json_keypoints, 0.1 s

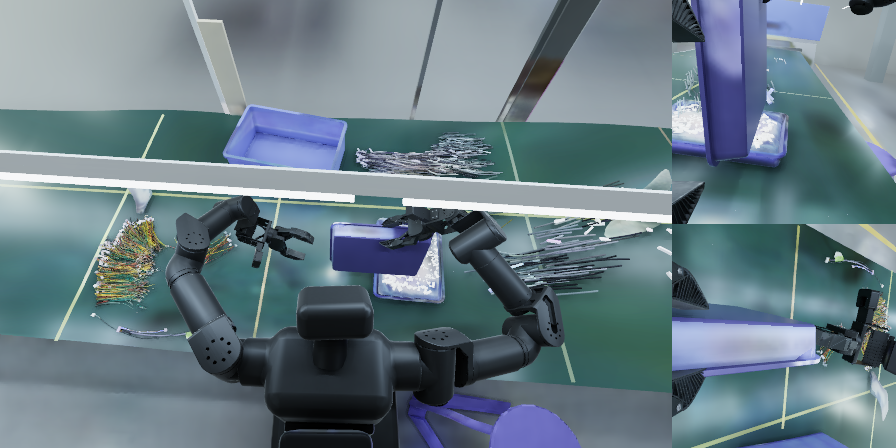R 421 -143 345, 8 72 -69, 99 -2 10, 52. L 411 89 211, -17 -93 -32, -12 34 -93, 108. Camera -110 -24 1345, 49 3 -87, 5 -100 -1
{"right": {"points": [411.2, -229.3, 427.4, 385.5, -141.8, 341.6, 456.8, -143.2, 348.7]}, "left": {"points": [431.6, 200.9, 248.7, 403.1, 110.6, 151.1, 419.0, 67.2, 270.4]}}

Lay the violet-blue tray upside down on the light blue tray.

{"right": {"points": [428.5, -241.1, 417.4, 424.0, -152.8, 334.8, 454.9, -157.2, 334.3]}, "left": {"points": [419.0, 207.0, 239.1, 389.9, 114.9, 143.4, 414.6, 73.0, 261.6]}}
